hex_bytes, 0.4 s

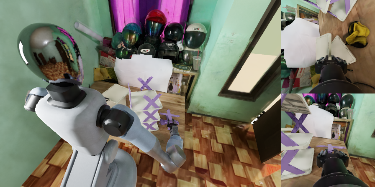R 301 991 748, 7 29 95, 100 -6 -6, 32. L -364 953 989, 45 54 71, -29 84 -46, 17. Camera 1134, 0 66 75, 100 0 0

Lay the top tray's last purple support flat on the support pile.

56D8028A17E48448B2FFF715BD3A3581077A793FFF
